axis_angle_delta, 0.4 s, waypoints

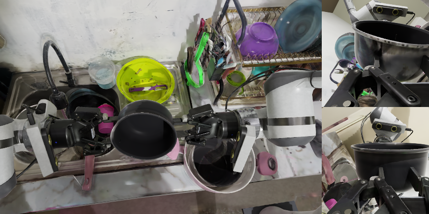R 306 -44 289, 5 100 0, 44 -2 90, 45. L 320 114 279, -4 -100 -1, -58 4 -81, 66. Camera 117 53 809, 44 -11 -89, -13 -99 6

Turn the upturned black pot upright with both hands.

right position: 0.9 0.8 1.1; rotation: -0.14 0.99 -0.09 48.9; gripper: 4.4
left position: 0.6 -3.0 1.0; rotation: 0.14 0.99 0.00 49.9
